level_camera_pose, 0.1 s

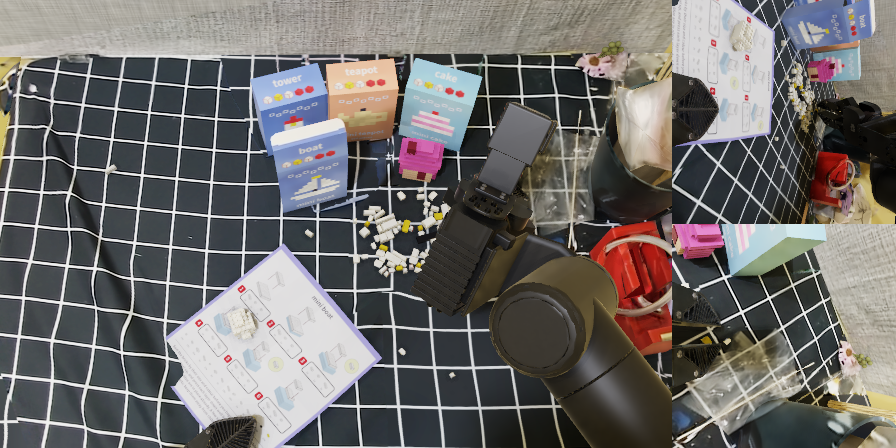R 191 809 355, 31 76 57, 88 -1 -48, 17. L -93 813 96, 69 34 64, 68 0 -73, 0. Camera 836, 0 93 37, 100 0 0
R548702339531576557588499452017 L477703274569534564568500427000

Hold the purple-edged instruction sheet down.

R548703340532575558588499453016 L477705274569534564569500427000
